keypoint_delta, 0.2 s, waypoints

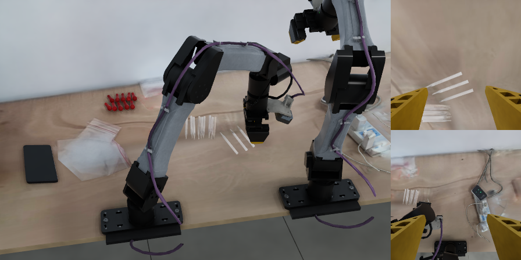R 314 665 1137, -8 88 47, 99 0 16, 93. L 166 915 1057, 0 100 1, 1 1 -100, 86. Camera 972, 0 65 76, 100 0 0

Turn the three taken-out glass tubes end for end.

R500500500 L492493498436499511557502486
